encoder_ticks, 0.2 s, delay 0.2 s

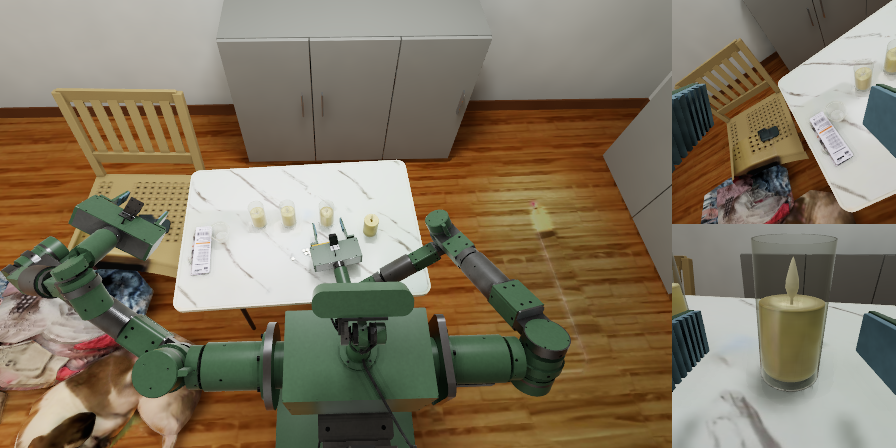R joints -27 106 -28 -85 -19 98 110, 508 49 54, 98 21 -6, 21 -98 0, 86. L joints -20 34 -59 -134 -99 123 -39, 337 464 440, 81 -2 -59, -33 -84 -43, 86. Camera -178 49 1212, 51 -2 -86, -3 -100 1
1746,3252,1734,1076,1830,3167,3304,86,1817,2435,1372,518,923,3451,1605,86

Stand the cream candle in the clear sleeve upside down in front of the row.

1736,3241,1747,1108,1817,3126,3304,86,1817,2435,1372,518,923,3451,1605,86
